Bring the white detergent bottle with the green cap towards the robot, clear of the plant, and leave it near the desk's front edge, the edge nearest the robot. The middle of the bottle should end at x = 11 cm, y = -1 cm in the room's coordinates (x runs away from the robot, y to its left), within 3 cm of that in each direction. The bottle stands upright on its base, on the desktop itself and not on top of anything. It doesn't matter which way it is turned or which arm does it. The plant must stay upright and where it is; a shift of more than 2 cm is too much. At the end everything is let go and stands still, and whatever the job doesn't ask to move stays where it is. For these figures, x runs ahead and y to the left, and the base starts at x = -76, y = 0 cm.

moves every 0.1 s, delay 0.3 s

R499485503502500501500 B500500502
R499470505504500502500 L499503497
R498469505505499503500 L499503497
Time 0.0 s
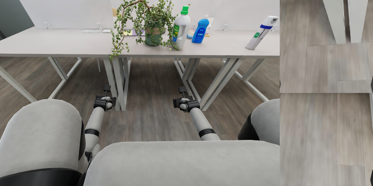C545 R579657386512568572597478506090e573600271 L439653385486567573598520500089e452600268

R502471504505500502500 L499502498
R501472501504500503500 L499502498
R498467502504499503500 L499502498
R500476503503499502500e497502498 L499501499
R500476503503500502500e496502499
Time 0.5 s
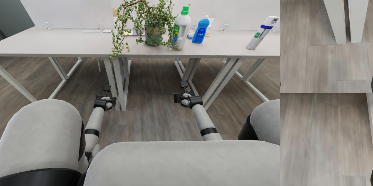C545 R577643389508563577598482504090e574601270 L439653385486567573598520500089e452600268

R498472502504500503500 Le506503498
R495463505506499504500 Le507503498
R499475503504500502500
R498476503503500502500 L501500499
R497469505504499503500
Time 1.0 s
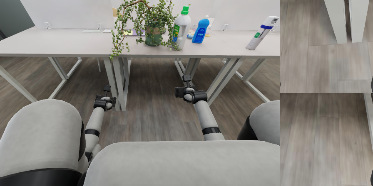C545 R576628391505557582599486504090e573601269 L439654385486567573598521500089e453600268

R497458508506499504500
R498470506504499503500
R496472505504499503500
R496469505505499503500
R496460506506499504500
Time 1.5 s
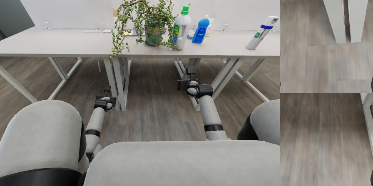C545 R575614394503551586599490503090e573600271 L439654384486567573598520500089e453600268

R496470505505499503500
R496471506505499503500
R496469506505499503500 L500500499
R496460507506499504500
R496468505505499502500
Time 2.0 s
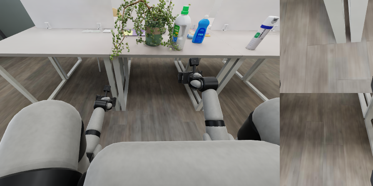C545 R574602396500545589600495503090e572599274 L439654384486567573598520500089e454601268

R496471505505499502500
R496469505505499502500
R496460507506499502500
R496467505505499501500
R497470505504499500500
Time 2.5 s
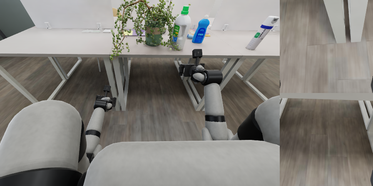C545 R572588399498538592600499503090e571598278 L439654384486567573598520500089e454601268

R497469505504500500500
R496460507506500500500 L500499499
R497469504505500500500
R498471504505500500500
R498469505505500500500
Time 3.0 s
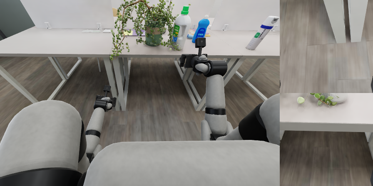C545 R570572402496530595600500504090e570594284 L439654384486567573598520500089e454601268

R498460507506500500500
R499470504504500500500
R499474504504501500500
R498471505504501500500
R497462508506500500500
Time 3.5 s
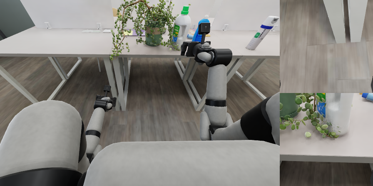C545 R568556405495521598600499505090e569590290 L439654384486567573598520500089e454601267

R498470505504500500500 Le505502499
R499473505504500500500 Le505502499
R499472506504501500500
R499468506505501500500 L502500500
R498469504505500500500
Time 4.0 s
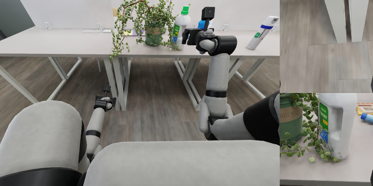C545 R566543407495515599600500505090e568585296 L439654384486567573598521500089e454601267

R500477504504500500500
R501482504503501500500
R500484503503501500500
R501485502503501500500
R502488501
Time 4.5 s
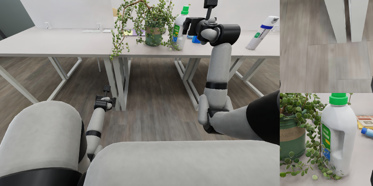C545 R565532410495509599600500505090e567580300 L439654384486567573598520500089e455601267

R502489501502501499500
R503489501 L499500499
R502489501502501500500e495497504
R502489501e494497503
R500493501
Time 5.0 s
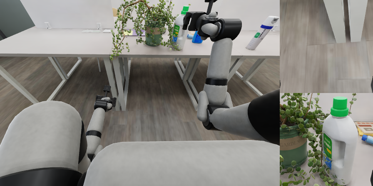C545 R564528411495507600600500505090e566578302 L439654384486567573598520500089e455601267

R501496500
R502499500
hold
R502499500
hold
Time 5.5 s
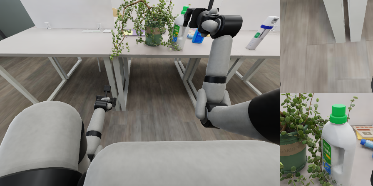C545 R564525411496505600600500504090e564577303 L439654384486567573598520500089e455601267

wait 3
B505500500
B510500500
B515500500
B518500500
B519500500
B519500500
B519500500
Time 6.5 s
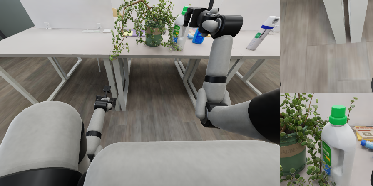C545 R564525412496505600600500504090e564577304 L439654385486567573598520500089e455601268

B519500500
B519500500
B519500500
B519500500
B520500500
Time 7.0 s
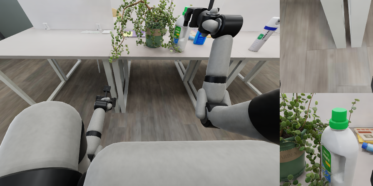C545 R570522413496505600600500504090e570574305 L445651385486567573598520500089e460599269

B520500500
B520500500
B520500500
B519500500
B519500500
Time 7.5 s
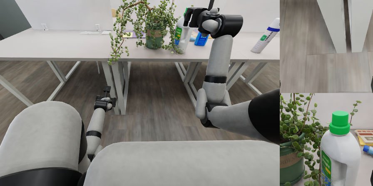C546 R569529411496505600600500504090e568582303 L443659384487567573598520499089e458606267

B519500500
B519500500
B519500500
B519500500
B519500500
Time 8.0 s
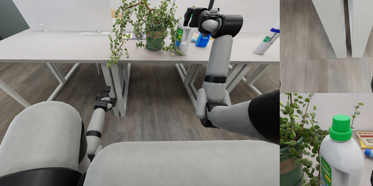C546 R562528415496505600600500504090e561580307 L437657389487567573598520499089e452604272

B519500500
B515500500
B510500500
B505500500
hold
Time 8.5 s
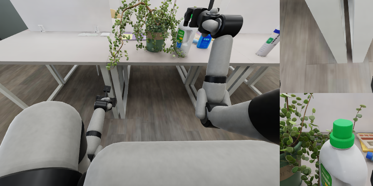C545 R570525409496505600600500504090e570577300 L445654382486567573598520500089e460602264

hold
hold
R505503512499500500500
R510505525498501499500
R513506533496502499500
R511502533496502499500
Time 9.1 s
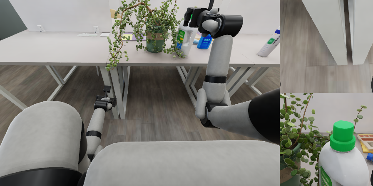C546 R570528408498506600600501502090e567578300 L444657382488567573598520498089e457604265

R508498526498502500500
R505498524
R504499524
R502501522
R501499517
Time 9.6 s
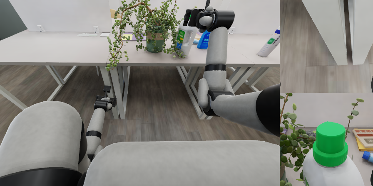C546 R576532423502512599600499499090e568569304 L444657382488567573598520498089e457604265

R499496510
R498497508
R498498509
R499499509
R499499508
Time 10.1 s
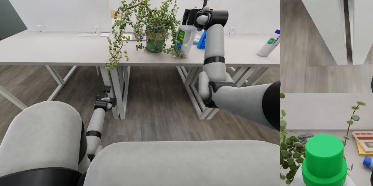C546 R577533430501512599600499499090e567563307 L444657382488567573598520498089e457604265

R499497508
R498498508
R498498508
R498498504
R498498501
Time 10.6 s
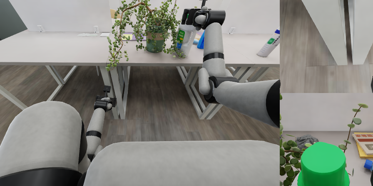C546 R577533435501512599600499499090e566559309 L444657382488567573598520498089e457604265

R498498500
R498499500
R498498500
hold
hold
hold
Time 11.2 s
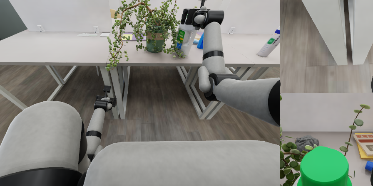C546 R577533436501512599600500499090e566557309 L444657382488567573598520498089e457604265

R500499500500500500460
R500499500500500500460
R500500500500500500460
R500500500500500500460
R500500500500500500460
R500500500500500500460
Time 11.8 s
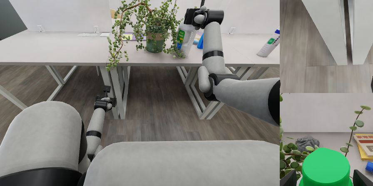C546 R577533436501512599600500499049e566557309 L444657382488567573598520498089e457604265

R500500500500500500460
R500494500
R500488500
R500479500
R500470500
R500472499
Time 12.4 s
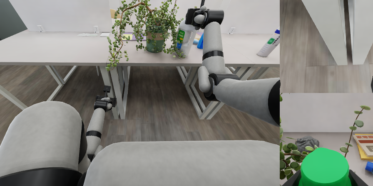C546 R577533436501512599600500499043e566556309 L444657382488567573598520498089e457604265

R499472498504500499490
R499473498505500499490
R499473498505500499490
R499473498505499499490
R498473498505500499490
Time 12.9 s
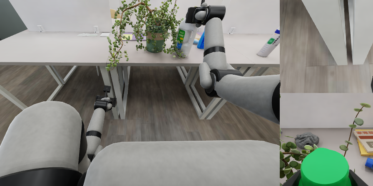C546 R577533436501516599600500499043e566553310 L444657382488567573598520498089e457604265

R498475498504500499490
R500480499504500499490
R501488499
R501497500
hold
hold
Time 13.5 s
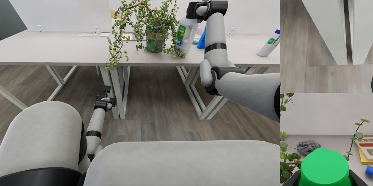C546 R576526436501512599600500500043e566552310 L444657382488567573598520498089e457604265

R499496491
R498491481
R494487473
R491487470499501500490
R490495479
R485499481
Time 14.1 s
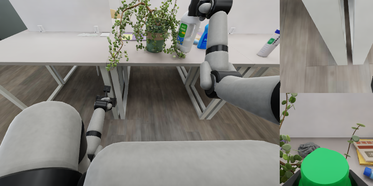C546 R577521430501511599600500499043e566556309 L444657382488567573598520498089e457604265

R481502478497499501490
R474499473497498501490
R480499484
R479503486
R474509484498498500490
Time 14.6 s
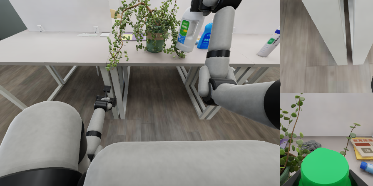C546 R570516417502512599600500498043e565562308 L444657382488567573598520498089e457604265

R468509479498497500490
R474507486498497501490
R474509489498496501490e483510497
R470512489498496500490
R464515486498494501490
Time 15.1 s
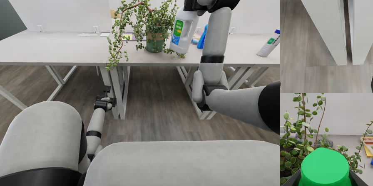C546 R558515409498511599600499502043e561567306 L444657382488567573598520498089e457604265

R470513491497494501490
R473513495498495501490
R469514497498494500490
R462516496498492500490
R471512497499494501490e486507496
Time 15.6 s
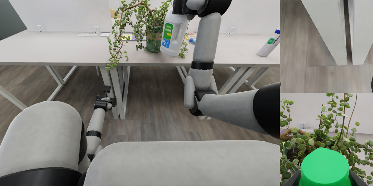C546 R545517404490511599600499510043e555571305 L444657382488567573598520498089e457604265

R473510504500493502490e487505497
R469512512500491501490
R463516516498489500490
R472515511497492500490
R478509516499491501490
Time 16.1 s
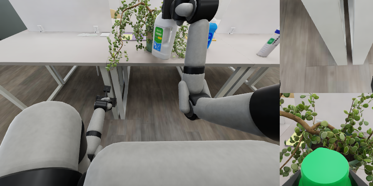C546 R532521404479510597598499521043e552573304 L444657382488567573598520498089e457604265

R477504524501489501490
R479506522500490501490
R487508521499493500490
R490506524499493500490
R490504522500494500490
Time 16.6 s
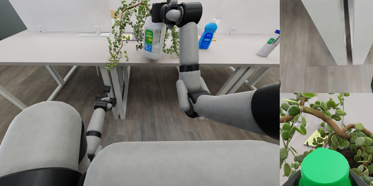C546 R520527413465512593593499536043e552570305 L444657382488567573598520498089e457604265

R491502516500496501490
R493503507500497501490
R494506502
R494508499
R495511499
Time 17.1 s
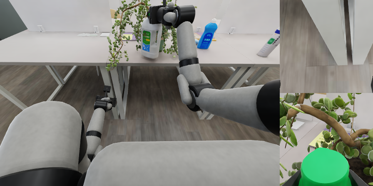C546 R519530422459512590591499541043e553566307 L444657382488567573598520498089e457604265

R496512499
R496509499
R495505499
R495503499
R495503499500499500524
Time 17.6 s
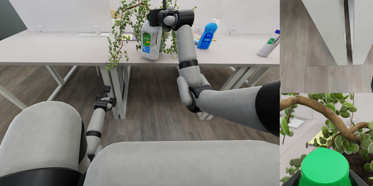C546 R519533422459513590591500541043e553567307 L444657382488567573598520498089e457604265

R496503499500499500524
R496503499499499500522
R496522502494499500500
R498531503492500500500
R500528503493500500500
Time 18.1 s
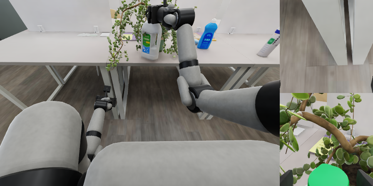C546 R518525421458505591591497542065e553567307 L444657382488567573598520498089e457604265

R500516501496500500500
R503503493499500500525
R506499485499500500525
R511491475500500500514
R516488471
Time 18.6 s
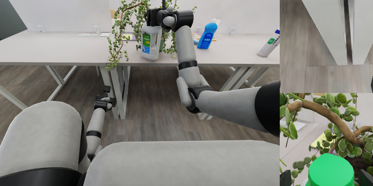C546 R518532421458511590591500542076e553569306 L444657382488567573598520498089e457604265

R518485469
R518483469
R516481472
R517481475
R510490486
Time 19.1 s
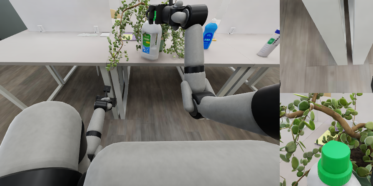C546 R522525407456511589590500544089e556573304 L444657382488567573598520498089e457604265

R505495495
hold
hold
hold
hold
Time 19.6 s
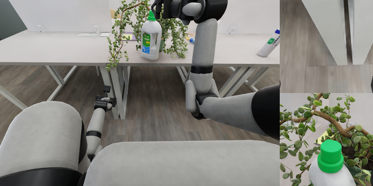C546 R527520400457510590590500543089e558573304 L444657382488567573598520498089e457604265

hold
hold
hold
hold
hold
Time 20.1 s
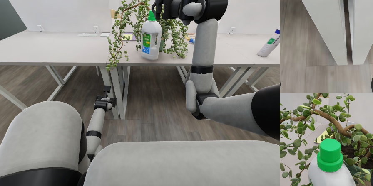C546 R527520400458511590590500543089e558573304 L444657382488567573598520498089e457604265

hold
hold
hold
hold
hold
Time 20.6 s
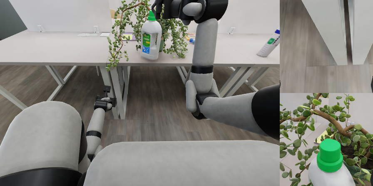C546 R527520400458511590590500543089e558573304 L444657382488567573598520498089e457604265

hold
hold
hold
hold
hold
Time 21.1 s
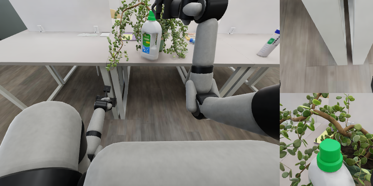C546 R527520400458511590590500543089e558573304 L444657382488567573598520498089e457604265

done
